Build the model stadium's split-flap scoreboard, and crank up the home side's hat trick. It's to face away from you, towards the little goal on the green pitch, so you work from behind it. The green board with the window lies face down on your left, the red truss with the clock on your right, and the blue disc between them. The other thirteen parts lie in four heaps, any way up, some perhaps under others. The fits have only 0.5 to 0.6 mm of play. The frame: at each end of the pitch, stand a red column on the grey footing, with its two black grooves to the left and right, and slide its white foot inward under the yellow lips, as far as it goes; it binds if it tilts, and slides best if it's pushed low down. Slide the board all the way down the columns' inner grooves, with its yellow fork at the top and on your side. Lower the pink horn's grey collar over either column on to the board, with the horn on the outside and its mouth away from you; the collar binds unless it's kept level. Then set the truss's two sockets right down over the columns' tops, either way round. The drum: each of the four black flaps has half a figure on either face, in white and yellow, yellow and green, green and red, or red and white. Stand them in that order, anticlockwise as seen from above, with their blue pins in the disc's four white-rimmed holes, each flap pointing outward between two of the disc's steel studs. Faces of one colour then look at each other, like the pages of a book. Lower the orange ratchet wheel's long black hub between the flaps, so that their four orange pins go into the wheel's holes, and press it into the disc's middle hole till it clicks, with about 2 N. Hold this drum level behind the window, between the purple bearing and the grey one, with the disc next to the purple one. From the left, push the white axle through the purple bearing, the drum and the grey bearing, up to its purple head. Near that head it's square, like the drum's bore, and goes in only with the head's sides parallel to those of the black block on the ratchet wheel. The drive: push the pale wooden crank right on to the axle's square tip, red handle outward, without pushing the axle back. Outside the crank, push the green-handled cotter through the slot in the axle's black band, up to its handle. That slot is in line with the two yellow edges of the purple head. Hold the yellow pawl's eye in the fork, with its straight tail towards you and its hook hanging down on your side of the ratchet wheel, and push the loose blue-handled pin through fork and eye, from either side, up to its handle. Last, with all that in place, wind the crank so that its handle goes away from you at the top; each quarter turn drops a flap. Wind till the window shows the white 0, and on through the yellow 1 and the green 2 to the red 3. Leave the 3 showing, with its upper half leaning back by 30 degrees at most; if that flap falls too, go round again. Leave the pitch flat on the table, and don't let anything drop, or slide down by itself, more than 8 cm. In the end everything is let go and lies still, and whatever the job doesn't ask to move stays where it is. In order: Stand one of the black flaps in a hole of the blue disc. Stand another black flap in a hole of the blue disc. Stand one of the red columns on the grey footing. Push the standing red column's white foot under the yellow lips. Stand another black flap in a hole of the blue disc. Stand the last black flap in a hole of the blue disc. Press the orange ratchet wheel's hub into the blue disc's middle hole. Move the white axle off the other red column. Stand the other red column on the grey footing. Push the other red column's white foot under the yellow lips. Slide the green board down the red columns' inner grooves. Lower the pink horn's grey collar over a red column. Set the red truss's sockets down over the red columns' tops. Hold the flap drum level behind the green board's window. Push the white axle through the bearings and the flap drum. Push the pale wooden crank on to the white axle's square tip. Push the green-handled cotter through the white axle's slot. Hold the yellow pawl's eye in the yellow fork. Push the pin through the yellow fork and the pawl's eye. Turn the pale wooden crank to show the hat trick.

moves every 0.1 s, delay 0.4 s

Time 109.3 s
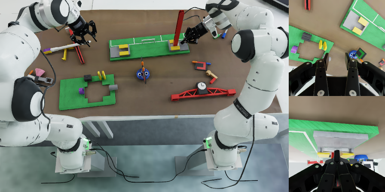C566 R554764461426564480526500404000e607658372 L426713418529596499576478562040e399630301

R500498498 L412477482495455515500
R500498498 L419479483497459513500
R500499498 L427481483498462512500
R500500497 L444486484498470510500
R500501497 L458490484498477509500
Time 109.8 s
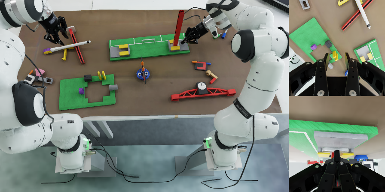C566 R554764461426564480526500404000e607658372 L393705414514599502534494594040e401631295

R500501497 L474495486498486507500
R500501497 L485498487498491505500
L491500488498494504500
L492501488498496504500
L493501488498496504500
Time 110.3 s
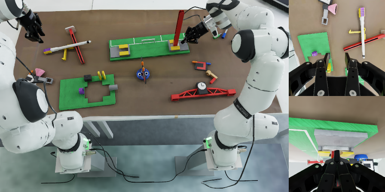C566 R554763461426564480526500404000e607658372 L371698412504600504497497600040e403631295

L493501488498496504500
L494501489498497503500
R500501502 L497500491
R500501502 L499500493
R500501502 L500501496
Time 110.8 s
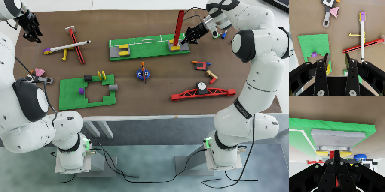C566 R554763460426564480526500404000e607657372 L369698411502600503493497600040e403631295

R500501502 L501502497
R500501502 L501502499
R500501502
R500501502
R500501502 L500501502
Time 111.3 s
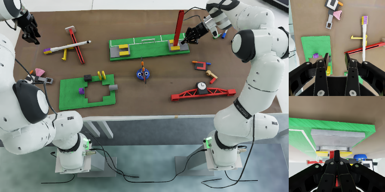C566 R554763460426564480526500404000e607657372 L368697409500600501490499600040e403631294

L500500502
L500500502
L500500502
L500500502
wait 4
R498501500
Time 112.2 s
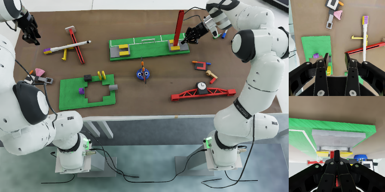C566 R554763460426564480526500403000e607657372 L368698408499600501490499600040e403631293

R496501500
R492501500
R490501499
R488501499
R487501498
R487501498
R487501497
R487500496
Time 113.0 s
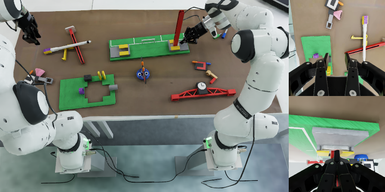C566 R552763460426564480526501404000e606657372 L368698409499600501491499600040e403631293

R487500496498501501500
R486499495
R484498494497501501500
R480498494497501501500
R477498493497500502500
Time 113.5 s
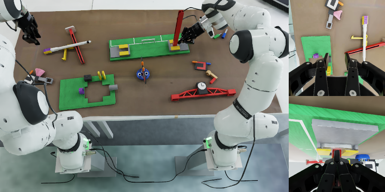C566 R548763460426564480527502404000e605657372 L368698409499600501491499600040e403631293

R473497492497500502500
R470497492497500502500
R466496491497500502500
R463496490496500503500
R459496490496500503500
R456495489496500503500
R455495489496500503500
R453495489496499503500
R450494488496499504500
R448494488496499504500
R447494487496499504500
R446494487496499504500
R448494487495499504500
R450494487495499504500
R451494487495499505500
R453494487495499505500
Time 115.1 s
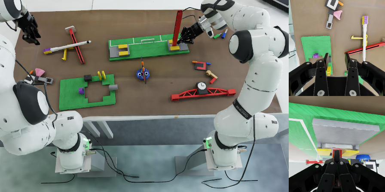C566 R547763460426565480527502404000e604657372 L368698409499600501491499600040e403631293

R453494487495499505500
R453494487495499505500
R453494487495499505500
R453494487495499505500
R451494486495499505500
R450494486495499505500
R448494485495499505500
R446494484495499505500
R444494483495499505500
R443494482495499505500
R444494482495499504500
R445493482495499504500
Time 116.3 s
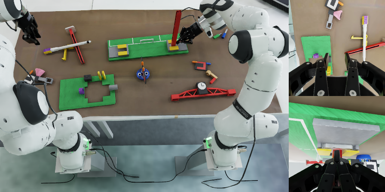C566 R546763460426565480527502404000e604657372 L368698409499600501491499600040e403631293

R448493482495499504500
R500500500500500500500
R500500500
R504500502
R504500501
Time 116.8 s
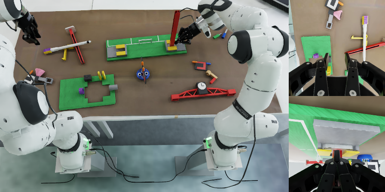C566 R543764460426565481527502404000e603657372 L368698409499600501491499600040e403631293

R503500501
R502499501
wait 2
R504499501
R507499501
R513497497499500498514
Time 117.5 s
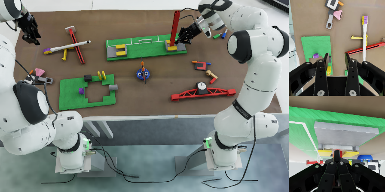C566 R544764460426565481527502404000e603657372 L368698409499600501491499600040e403631293

R518496492499500497506
R522490477498500490514
R526485461496501483500
R527479440495502473517
R526474427494505465510
R524474423496507459518
R524476423497508456509
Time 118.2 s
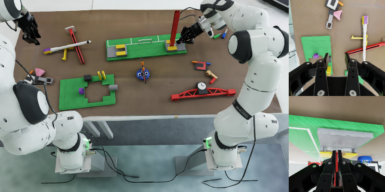C566 R549764461428567482526502403010e603655369 L368698409499600501491499600040e403631293

R525484432499509455511
R527491442501510456500
R528500458503511457500
R528506471505511457500
R527513486507511457500
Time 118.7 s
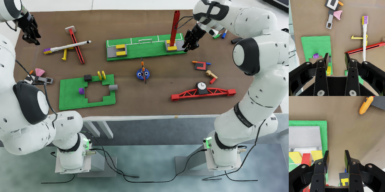C566 R556756440461590480519487403032e598640350 L368698409499600501491499600040e403631293

R524518497508510457500
R521520506508509461500
R519522513508509464500
R515518518507507472500
R512514521506506478500
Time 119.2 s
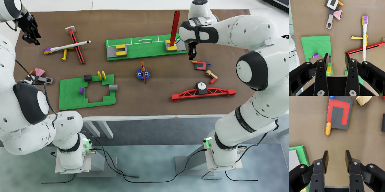C566 R564756428512598486499487401035e595635338 L368698409499600501491499600040e403631293

R510506518504504485500
R509500514503502490500
R508495510503501493500
R508493508503501494500
R508493506503501494500
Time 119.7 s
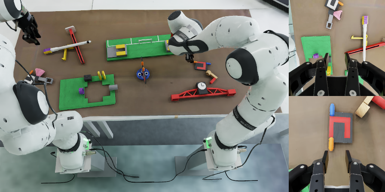C566 R568764429543590492488497401035e589639345 L368698409499600501491499600040e403631293

R508494506503501494500
R506496505503501495500
R503498503502500497500
hold
hold
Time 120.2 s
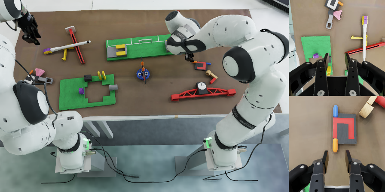C566 R569764431547588492487498401035e588641348 L368698409499600501491499600040e403631293

hold
hold
hold
hold
hold
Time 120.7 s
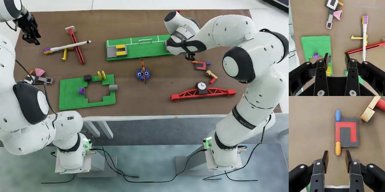C566 R570763432550586494486501401035e587641348 L368698409499600501491499600040e403631293

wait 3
R501502500
R502505499499501500500
R505511498
R507515498
R507514499
R508514499
R507513500
R507512500502501501500
R507512500
R507512499
R507513498
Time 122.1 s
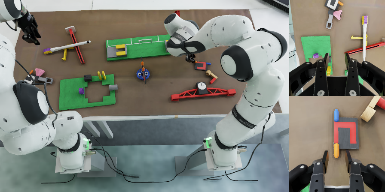C566 R572767431551585492485499401035e587642350 L368698409499600501491499600040e403631293

R507511498
R506509498
R505507498
R504506498
R504505498
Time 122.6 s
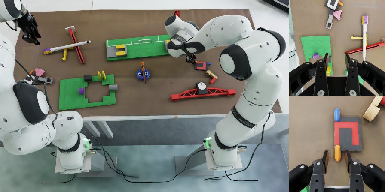C566 R573770431552585492484500401035e586643351 L368698409499600501491499600040e403631293

R503504499
R503504499
R503504499
R504503498
R503501498
R502499498
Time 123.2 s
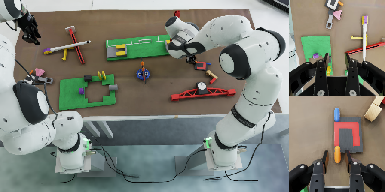C566 R574771431552585492484500401035e586643352 L368698409499600501491499600040e403631293

R501499498
R501499498
R501499498499500500464
R501499498499500500464
R500499499499500500466
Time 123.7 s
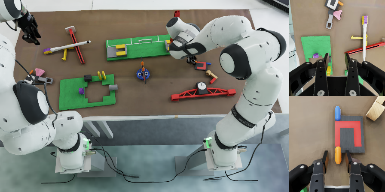C566 R574772432551586493485501401035e587643352 L368698409499600501491499600040e403631293

R500499500500500500481
R499499500500500500488
R499499500500500500488
R499499500500500500488
hold
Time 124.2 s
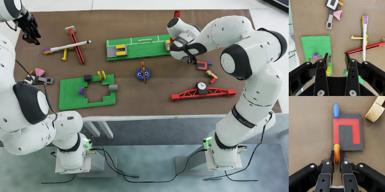C566 R575772431551586493485501401011e587643351 L368698409499600501491499600040e403631293

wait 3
R499496500
R499493500
R499482500
R499473499
R497460493498496500490
R494450488496491500490
R486446476493482501490
R480445466490475501490
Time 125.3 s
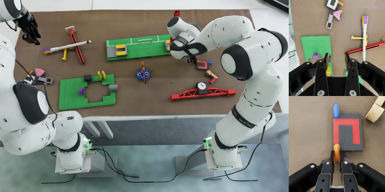C566 R575771432550586494484502401011e588642350 L368698409499600501491499600040e403631293

R474449455487467501490
R470453448485462501490
R468457446484459500490
R468459446483457499490
R468462449483457498490
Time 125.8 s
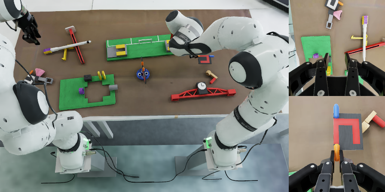C566 R572753428552586500503498400011e590636339 L368698409499600501491499600040e403631293

R468464452483456496490
R468467456483457495490
R467469459483457494490
R467471462482457492490
R467473465482457491490
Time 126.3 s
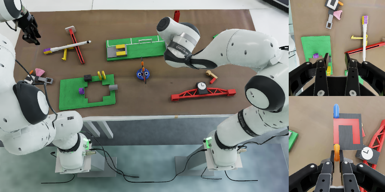C566 R560738412551585513553481417011e595631319 L368698409499600501491499600040e403631293

R467475468482457489490
R466477471483458488490
R466478475484458486490
R466478479485458484490
R465478485485458482490
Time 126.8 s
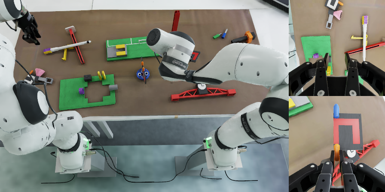C566 R547726399549583527585462463011e600631308 L368698409499600501491499600040e403631293

R465479489486458481490
R464481493486458479490
R462484495487459478490
R460488498487460476490
R458492501487460475490
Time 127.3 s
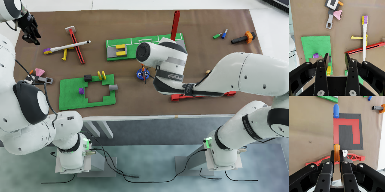C566 R535720390546580538582445517011e602631304 L368698409499600501491499600040e403631293

R457495504486461473490
R456498507486462472490
R456500509487463471490
R455502511487464470490
R455504513488465469490
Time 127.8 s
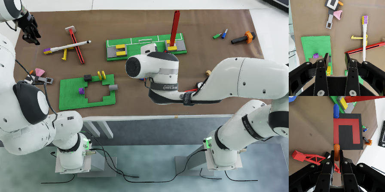C566 R524715387542574552544433560011e600631305 L368698409499600501491499600040e403631293

R455506515488465468490
R454509518489466467490
R454511520489467467490
R453514523489468466490
R453516525490468465490
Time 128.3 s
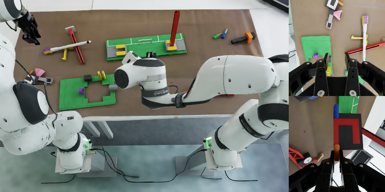C566 R511715389539567563486436576011e592631312 L368698409499600501491499600040e403631293

R453519528490469464490
R453521529491470463490
R459525527492475467490
R466528525493478470490
R479532519495485478490
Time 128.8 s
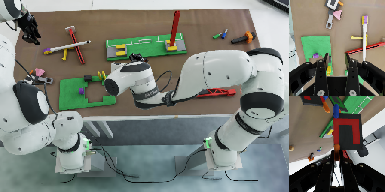C566 R497719396535558573433461563011e581634320 L368698409499600501491499600040e403631293

R491534513496489484490
R500532508497494490490
R506530506498496494490
R507524504499497496490
R506519504499498498490
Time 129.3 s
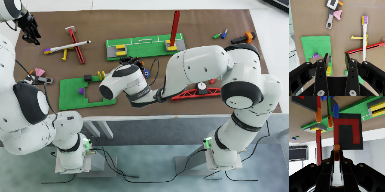C566 R487728404532551580409493541011e571639328 L368698409499600501491499600040e403631293

R503513503
R500509504
R498506504
R498505504
R498505504
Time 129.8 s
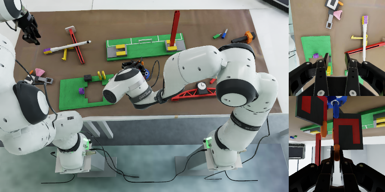C566 R490736405532550580407500537011e569641330 L368698409499600501491499600040e403631293

R498505504
R498504504
R498504503
R498503502
R498502501
R498501500
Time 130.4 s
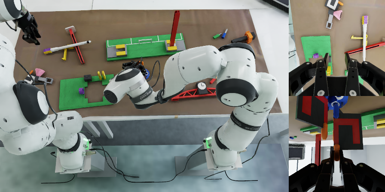C566 R490737405532550580407500537011e569641331 L368698409499600501491499600040e403631293

hold
R498499500
R498499500
R498499500
hold
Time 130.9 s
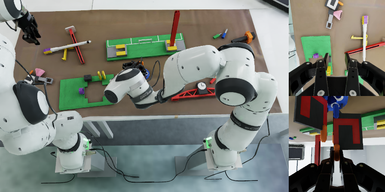C566 R490738405532550580407500537011e568641331 L368698409499600501491499600040e403631293

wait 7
R500501499
R500503499
R500506498
R500509498
R499509498500501501490
R499507499
R499505499
R499503499
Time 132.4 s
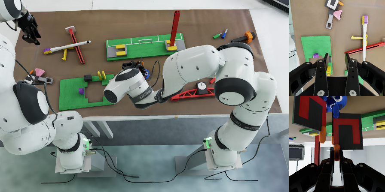C566 R489739406532551580407500537011e568641332 L368698409499600501491499600040e403631293

hold
hold
hold
hold
R499499500
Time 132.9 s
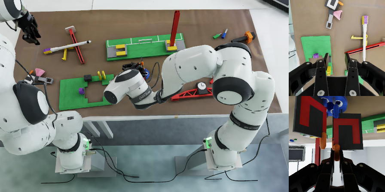C566 R489742405532551580407500538011e567642332 L368698409499600501491499600040e403631293

hold
R499499501
hold
hold
hold
hold
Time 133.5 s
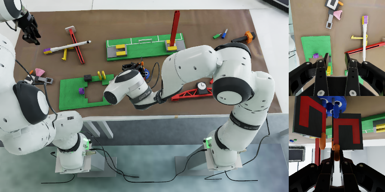C566 R489742405532551580407499538011e566642332 L368698409499600501491499600040e403631293

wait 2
R500501501
R501502501
R501503501
R501503501
R501503501
R501503501
R501502501
hold
R501501501
R501503501
R501505501
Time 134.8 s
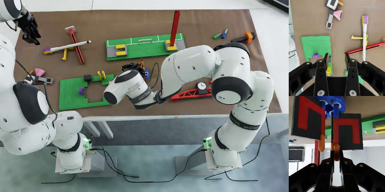C566 R489743405532551580407499537011e566643333 L368698409499600501491499600040e403631293

R500508500
R500510500
R500509500
R500508500
R500507500
R500504500
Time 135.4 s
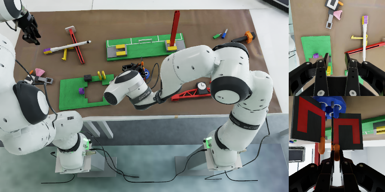C566 R489744405532551580407499538011e565643333 L368698409499600501491499600040e403631293

R500503500
hold
hold
hold
R499501500500499501514 L496501501498497501500
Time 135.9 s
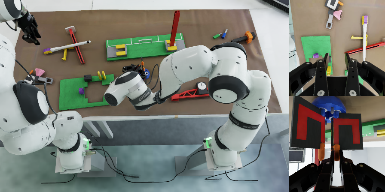C566 R489747405532551580407499538011e564644334 L368698409499600501491499600040e403631293

R499501500500499501511 L493502502496495502500
R500501500500499501511 L483505504490488506500
R500500499 L476508507485483509500
R500499498 L466516511480476514500
R500498497 L460523516477473517500
R499493491 L456535518476470520492
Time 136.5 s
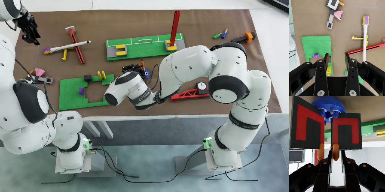C566 R489747405532551580407499538021e564644334 L367698408500600500489500599040e403631296

R497488486 L455543519476470522492
R499479480500502502500 L456552519477471524486
R503471475500504505500 L457557518478472525494
R521465477499509512500 L459562517480475526494
R538462479498514518500 L460565516482477527500
